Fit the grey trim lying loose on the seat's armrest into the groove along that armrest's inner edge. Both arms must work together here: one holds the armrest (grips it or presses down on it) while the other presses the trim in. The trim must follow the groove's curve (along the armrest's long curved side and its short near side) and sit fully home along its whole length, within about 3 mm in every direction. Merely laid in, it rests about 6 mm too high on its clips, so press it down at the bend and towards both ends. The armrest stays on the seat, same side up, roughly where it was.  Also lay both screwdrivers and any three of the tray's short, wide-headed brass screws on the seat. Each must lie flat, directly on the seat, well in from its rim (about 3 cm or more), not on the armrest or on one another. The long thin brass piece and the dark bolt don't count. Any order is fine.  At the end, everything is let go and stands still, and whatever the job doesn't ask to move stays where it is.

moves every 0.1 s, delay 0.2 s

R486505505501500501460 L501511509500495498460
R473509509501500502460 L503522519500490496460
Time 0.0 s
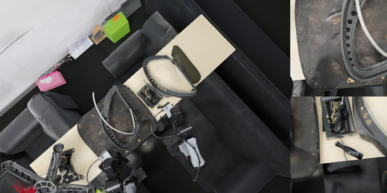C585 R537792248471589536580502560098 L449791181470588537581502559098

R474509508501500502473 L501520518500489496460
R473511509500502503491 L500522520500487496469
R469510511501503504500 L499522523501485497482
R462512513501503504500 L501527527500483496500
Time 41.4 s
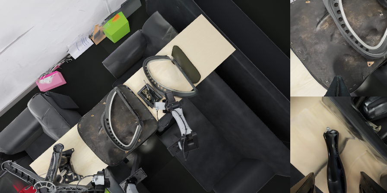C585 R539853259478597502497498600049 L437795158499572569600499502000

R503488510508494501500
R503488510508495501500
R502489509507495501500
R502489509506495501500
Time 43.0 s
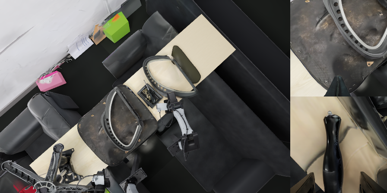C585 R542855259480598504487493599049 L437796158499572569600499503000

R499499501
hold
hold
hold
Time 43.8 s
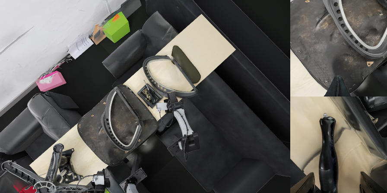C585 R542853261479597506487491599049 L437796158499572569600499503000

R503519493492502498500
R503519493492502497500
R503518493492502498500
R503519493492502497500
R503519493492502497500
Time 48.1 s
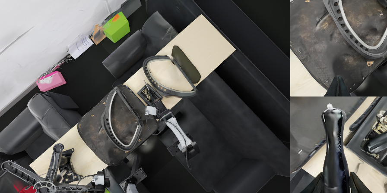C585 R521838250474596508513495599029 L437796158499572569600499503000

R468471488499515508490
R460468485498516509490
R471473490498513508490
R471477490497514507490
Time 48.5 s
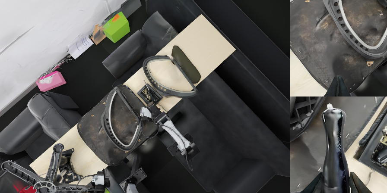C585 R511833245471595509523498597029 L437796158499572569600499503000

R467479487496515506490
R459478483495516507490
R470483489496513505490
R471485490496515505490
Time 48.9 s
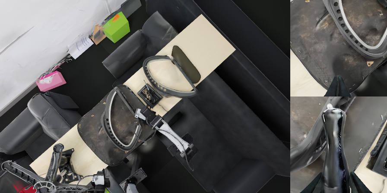C585 R500827240466594509535504593029 L437796158499572569600499503000

R467484488495516505490
R459482483495517506490
R470484488496513505490
R471487489496514505490
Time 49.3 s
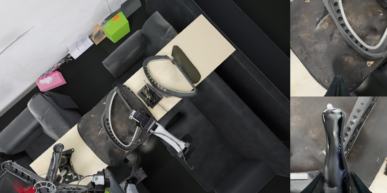C585 R490825235465593508546509588028 L437796158499572569600499503000

R467488488495516505490
R459488483494517505490
R469488488496513505490
R470492488496514504490
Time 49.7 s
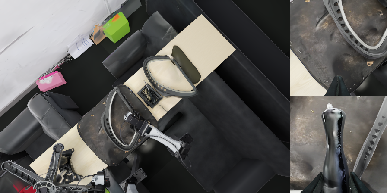C585 R482824231464593508555514583028 L437796158499572569600499503000

R467494488496516504490
R459497484495517504490
R471497488496513504490
R475504492497512504490
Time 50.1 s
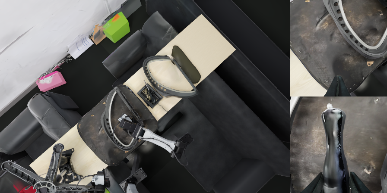C585 R471824226463593507564520575028 L437796158499572569600499503000

R474511494498512504490
R471519491498512503490
R478528490498509501490
R486528494499507501490
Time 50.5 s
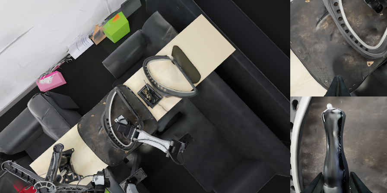C585 R462830221463593507572524565028 L437796158499572569600499503000

R494527497499506499490
R498526498499504498490
R497520498500503498490
R498516497500502498490
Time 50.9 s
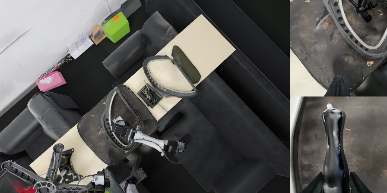C585 R458840220463593507576525560028 L437796158499572569600499503000

R498513497
R499512497500501498490
R500512497
R499511497500501498490
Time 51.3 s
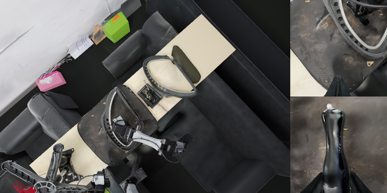C585 R457845219466594507577524559028 L437796158499572569600499503000

R499510497500501498490
R498510497
R498508497500500499490
R498505498
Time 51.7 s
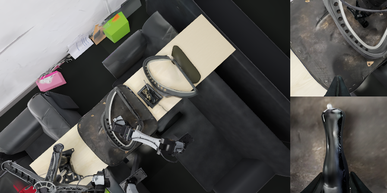C585 R458848219468595506578523558028 L437796158499572569600499503000

R498503498
R498501498
R498501498
R498501498
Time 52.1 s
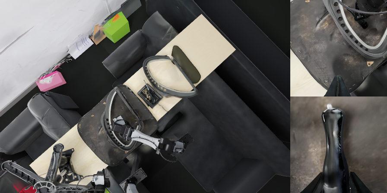C585 R458850219469595505578522558028 L437796158499572569600499503000

R498501498
R498501498
R499501498
hold
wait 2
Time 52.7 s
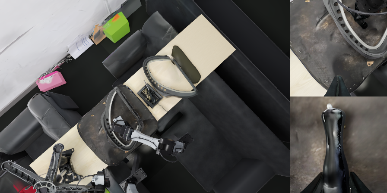C585 R457850219469595505578522559028 L437796158499572569600499503000

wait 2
R500500500500500500520
R500500500500500500520
R500500500500500500516
hold
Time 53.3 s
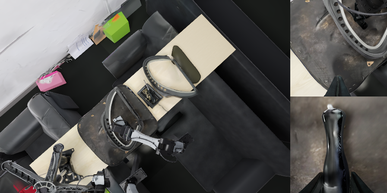C585 R457850219469595506578522558039 L437796158499572569600499503000

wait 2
R500484500501500503500
R499468501503500507500
R506449509504501507500
R514431517505502507500
R520431527507503508493
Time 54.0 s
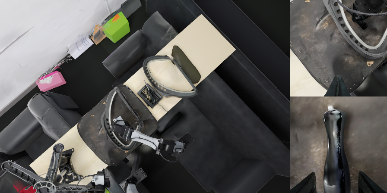C585 R458849219469595506578522558047 L437796158499572569600499503000

R518438537509503510493
R525450540509503507500
R520466528507501504500
R523474526506500502500
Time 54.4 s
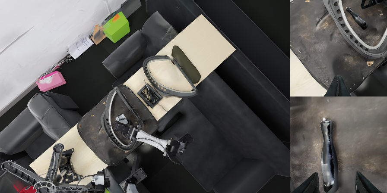C585 R464835225466593511580523556041 L437796158499572569600499503000

R528479528506500501500
R535480534507501500500
R528480526506501501500
R528481525507500501500
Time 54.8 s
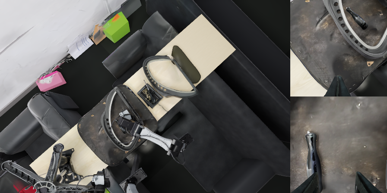C585 R468831232465592515581521555041 L437796158499572569600499503000

R530484527507501500500
R535485533508501500500
R526484527507501501500
R526485526507500501500
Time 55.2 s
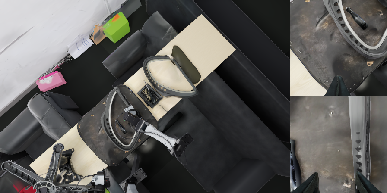C585 R478830242468592521583517553041 L437796158499572569600499503000

R528487528508500501500
R533489532508501500500
R526487525507501501500
R526488524507500500500
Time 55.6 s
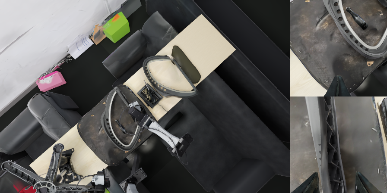C585 R486831250470592525585514551041 L437796158499572569600499503000

R528490527507500500500
R534492532508501500500
R526491524507500500500
R525493522506500499500
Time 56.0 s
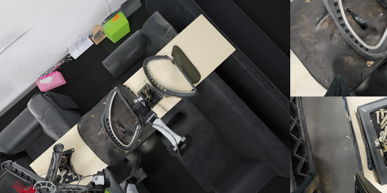C585 R493832257472592529586511549041 L437796158499572569600499503000

R526495525507500499500
R532499530507501499500
R527498522505500499500
R524504519505499498500
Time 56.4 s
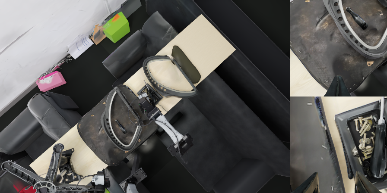C585 R502835267475590534588507547041 L437796158499572569600499503000

R521510519505499498500
R524516520503500498500
R522514517502500497500
R516517510499499497500
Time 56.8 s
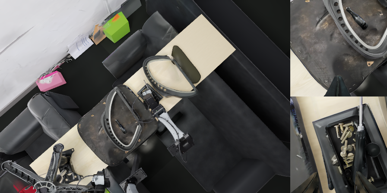C585 R508839273476589539589504545041 L437796158499572569600499503000

R510519504498498496500
R508518503497499497500
R507515503498499497500
R507512504
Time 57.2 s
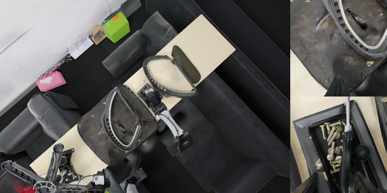C585 R512844276478590539589502545041 L437796158499572569600499503000

R507510504499500498500
R508509504
R508509504498500498500
R508508504
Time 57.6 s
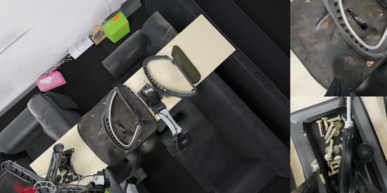C585 R512848276480591537589501545041 L437796158499572569600499503000

R508507504
R507504504
R506502503
R506501503
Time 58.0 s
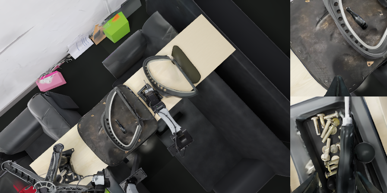C585 R513851276482592535590501544041 L437796158499572569600499503000

R505500503
R505500503
R505500503
R504500503
R502500501
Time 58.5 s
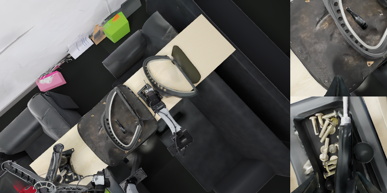C585 R514852277482592535590501544041 L437796158499572569600499503000

hold
hold
hold
R502507499497500499500
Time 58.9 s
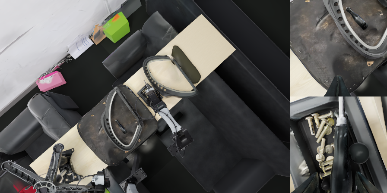C585 R514852277482592535589500545041 L437796158499572569600499503000

R503513498496501498500
R503516497495501497500
R502510497497501498500
R502506498498501499500
